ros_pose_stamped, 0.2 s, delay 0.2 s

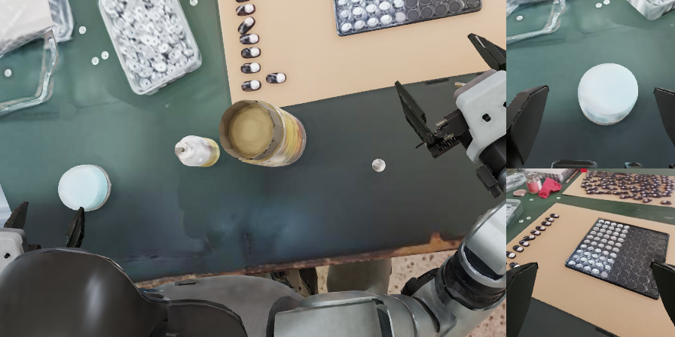R 240 -272 163, 87 40 -29, 40 -91 -6, 82. L 152 271 89, 83 -15 -53, -23 -97 -9, 82. Camera 131 -218 767, 5 26 -96, -14 -95 -27
right_pose: {position: {x: 0.2401, y: -0.2720, z: 0.1626}, orientation: {x: -0.791, y: -0.149, z: -0.577, w: 0.143}}
right_gripper: {position: 0.0818}
left_pose: {position: {x: 0.1525, y: 0.2709, z: 0.0893}, orientation: {x: 0.866, y: -0.125, z: 0.483, w: 0.017}}
left_gripper: {position: 0.0818}

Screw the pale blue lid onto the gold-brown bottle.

left_pose: {position: {x: 0.1372, y: 0.2544, z: 0.0845}, orientation: {x: 0.849, y: -0.026, z: 0.528, w: 0.003}}
